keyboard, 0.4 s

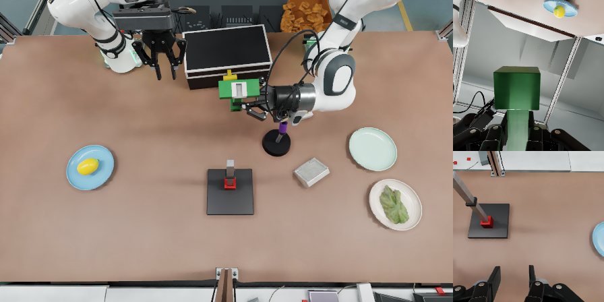R -174 512 403, 1 87 -49, -100 0 -1, 39. L 21 581 366, -99 -8 -7, 5 28 -96, 25. Camera 943, -1 94 33, 100 1 0

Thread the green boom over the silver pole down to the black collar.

R> d1 x1 L> a3 r9 s18 k16 l1 x25
